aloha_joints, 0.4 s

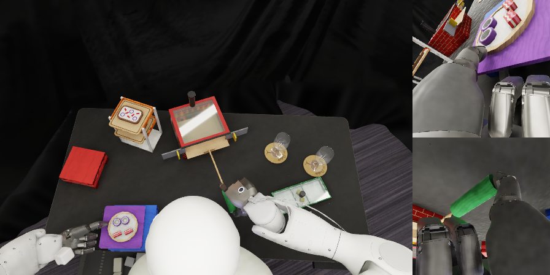R joints 61 -59 4 124 -121 22 -27, 364 -89 109, 13 3 -99, -92 -37 -13, 79, tips -59 -53 202, -60 -148 199, -28 -76 99, -8 -78 93, 10 -84 81. L joints 84 -87 -51 91 11 28 -9, 267 351 67, 30 -95 -7, -2 7 -100, 33, tips -45 79 199, -43 122 200, -19 77 101, 2 79 94, 20 86 84. Camera 63 -15 1165, 46 2 -89, 4 -100 -1
[1.465, -1.510, -0.883, 1.592, 0.194, 0.489, -0.156, 0.35, -0.045, 0.079, 0.199, -0.043, 0.122, 0.200, -0.019, 0.077, 0.101, 0.002, 0.079, 0.094, 0.020, 0.086, 0.084, 1.062, -1.033, 0.075, 2.159, -2.105, 0.391, -0.465, 0.84, -0.059, -0.053, 0.202, -0.060, -0.148, 0.199, -0.028, -0.076, 0.099, -0.008, -0.078, 0.093, 0.010, -0.084, 0.081]

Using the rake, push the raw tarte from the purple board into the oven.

[1.465, -1.510, -0.883, 1.592, 0.194, 0.489, -0.156, 0.33, -0.045, 0.079, 0.199, -0.043, 0.122, 0.200, -0.019, 0.077, 0.101, 0.002, 0.079, 0.094, 0.020, 0.086, 0.084, 1.098, -1.508, 0.061, 2.256, -2.241, 0.140, 0.039, 0.38, -0.060, -0.052, 0.202, -0.059, -0.148, 0.199, -0.028, -0.076, 0.099, -0.008, -0.078, 0.092, 0.010, -0.084, 0.081]
